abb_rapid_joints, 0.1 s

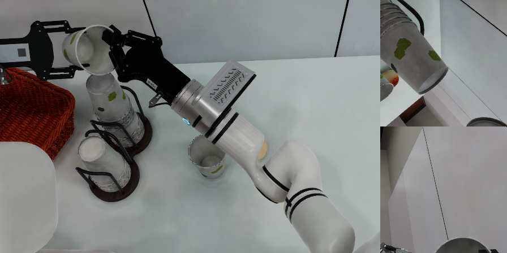R joints 20 117 -118 -54 -6 -59 43, 418 24 333, 53 76 37, 85 -49 -20, 4. L joints -29 -72 117 74 37 53 -228, 420 88 302, 31 -89 -35, 75 0 67, 50. Camera 5 -195 806, 47 16 -87, 7 -99 -15
T_ROB_R: MoveAbsJ [20.0,116.9,-118.5,-54.0,-5.6,-58.7,43.5], vmax, fine, tool0;
T_ROB_R: g_MoveTo 4.4;
T_ROB_L: MoveAbsJ [-29.2,-71.9,117.4,73.6,37.3,52.5,-227.5], vmax, fine, tool0;
T_ROB_L: g_MoveTo 49.6;

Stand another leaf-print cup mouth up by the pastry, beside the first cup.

T_ROB_R: g_MoveTo 0.0;
T_ROB_L: g_MoveTo 11.9;
